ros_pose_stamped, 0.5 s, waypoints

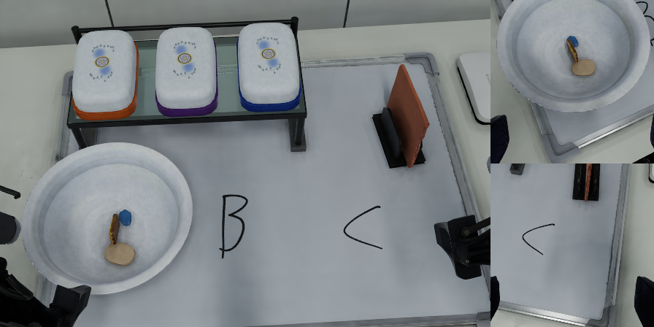R 242 -246 203, 56 11 -82, 18 -98 -1, 96. L 214 215 179, 51 -21 -83, -38 -93 0, 100. Camera 2 7 729, 52 -2 -85, -5 -100 -1
right_pose: {position: {x: 0.2419, y: -0.2459, z: 0.2025}, orientation: {x: -0.951, y: -0.085, z: -0.297, w: 0.033}}
right_gripper: {position: 0.0962}
left_pose: {position: {x: 0.2138, y: 0.2147, z: 0.1792}, orientation: {x: 0.939, y: -0.184, z: 0.284, w: 0.057}}
left_gripper: {position: 0.1000}

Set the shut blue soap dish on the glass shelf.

right_pose: {position: {x: 0.2267, y: -0.2557, z: 0.2023}, orientation: {x: -0.949, y: -0.090, z: -0.299, w: 0.029}}
right_gripper: {position: 0.0972}
left_pose: {position: {x: 0.2138, y: 0.2146, z: 0.1791}, orientation: {x: 0.939, y: -0.184, z: 0.284, w: 0.057}}
left_gripper: {position: 0.1002}
